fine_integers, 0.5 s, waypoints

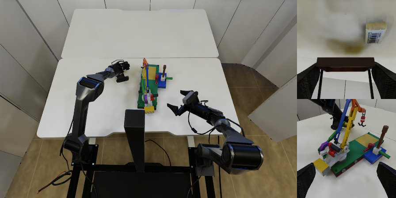R 250 -160 200, 61 70 -37, 75 -66 0, 99. L 566 189 50, 67 12 -74, -28 95 -10, 82. Camera -198 -17 968, 50 0 -87, 3 -100 2
24997,-15996,19966,-20691,-9401,-14072,9860,56630,18881,4976,-3887,23676,165,8163

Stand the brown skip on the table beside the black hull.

25056,-16014,19998,-20662,-9404,-14027,9954,54978,20428,7776,-10952,22817,-2176,7000
